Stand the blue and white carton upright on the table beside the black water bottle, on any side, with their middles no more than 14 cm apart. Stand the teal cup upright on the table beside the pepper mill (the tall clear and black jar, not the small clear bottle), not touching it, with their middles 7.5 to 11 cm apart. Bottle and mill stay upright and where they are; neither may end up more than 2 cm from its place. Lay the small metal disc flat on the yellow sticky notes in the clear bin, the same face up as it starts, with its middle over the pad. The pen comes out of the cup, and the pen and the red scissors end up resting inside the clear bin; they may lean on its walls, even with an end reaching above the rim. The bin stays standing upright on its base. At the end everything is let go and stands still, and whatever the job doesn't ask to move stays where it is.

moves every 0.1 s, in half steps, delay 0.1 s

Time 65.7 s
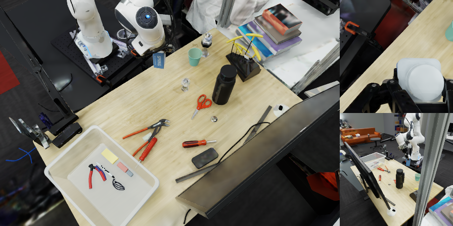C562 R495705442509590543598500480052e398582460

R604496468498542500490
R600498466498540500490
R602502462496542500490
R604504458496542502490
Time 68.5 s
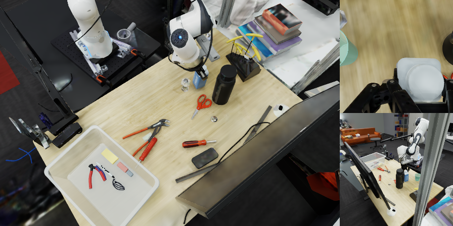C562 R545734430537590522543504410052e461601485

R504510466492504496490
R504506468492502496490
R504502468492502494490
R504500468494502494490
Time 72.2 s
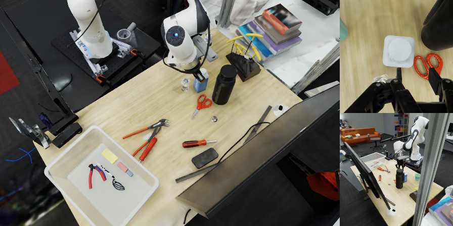C562 R537722414534592518551498414044e456597480

R502536420500474508500
R510554420498472510500
R514568420496468510500
R516560442498476510500
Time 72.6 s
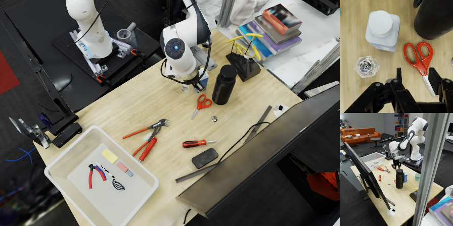C562 R535726402530593520560498420044e461601474

R518570450498474510500
R522578456498470508500
R524582458498466508500
R522588460498466508500
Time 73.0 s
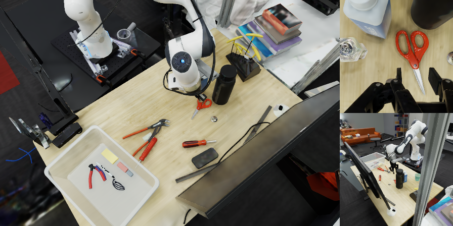C562 R536735395525595520569497427044e468610470

R520586466498468508500
R518580474500470508500
R516560486502478506500
R516550494502482506500
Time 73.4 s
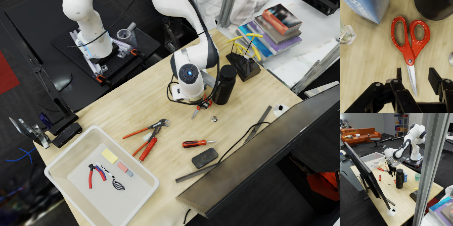C562 R538745391519596520577498436044e474618466

R514544500502484504500
R512540504504484504500
R510538504504486504500
R508536502504488504500
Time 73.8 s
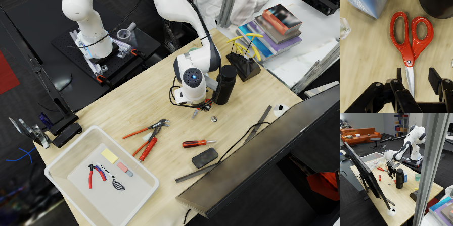C562 R539749391517597519580498441044e476622465

R508536502504490502500
R508536504504492502500
R508536504504492502500
R508530502504494502500
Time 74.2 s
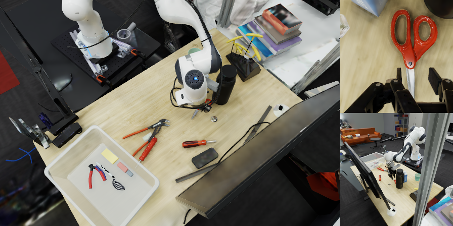C562 R539752391515597520582499443044e477624465

R508526500504494500500
R508520500504496500500
R508518500
R508516500
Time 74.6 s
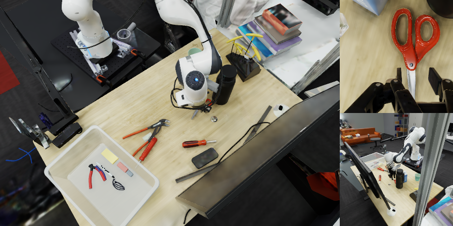C562 R539753391515597520582499443044e477626464

R508516502
R506516502
R502512500
R502506502
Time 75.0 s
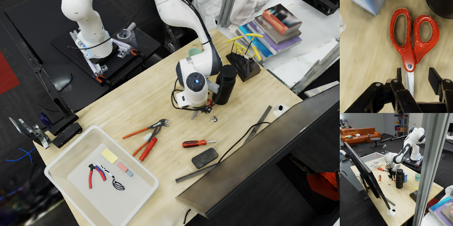C562 R540755391515597521583499444044e478627463

hold
R500496504
R500496504
R498496502
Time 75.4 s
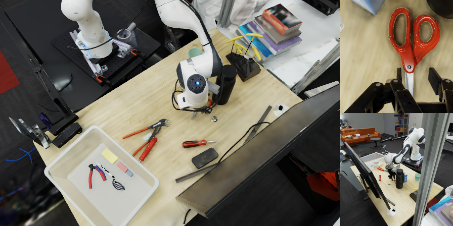C562 R540755391515597522583500445044e478628463

R498496502
R498498502
R498498500
R498498500
R498498500
R498498500
R498498500
R498498500
R498498502
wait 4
R496502504
R492510506
R494514508
R496516508
R500518508
R502520506
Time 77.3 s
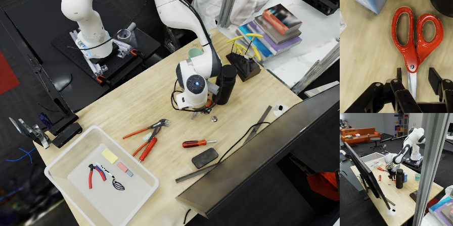C562 R539756392514596522583501444044e478628463

R504520504
R504520502
R504522500
R506524500498500498460
